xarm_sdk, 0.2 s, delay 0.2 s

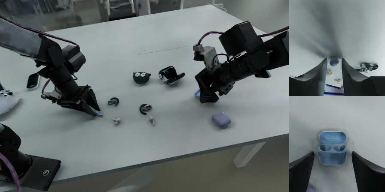R 335 -110 25, 36 52 -77, 82 -58 -1, 66. L 224 283 14, -5 -20 -98, 100 -10 -3, 25. Camera -85 -7 427, 68 21 -70, 19 -98 -10
right.set_servo_cartesian([335.1, -109.8, 24.6, -179.4, -39.4, 54.3])
right.set_gripper_position(641)
left.set_servo_cartesian([223.7, 283.4, 14.0, -178.4, 11.6, 84.9])
left.set_gripper_position(239)

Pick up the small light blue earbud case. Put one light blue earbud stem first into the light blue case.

right.set_servo_cartesian([334.5, -109.9, 27.4, -179.6, -39.7, 54.4])
right.set_gripper_position(277)
left.set_servo_cartesian([221.8, 283.6, 15.1, -178.7, 11.4, 84.8])
left.set_gripper_position(89)
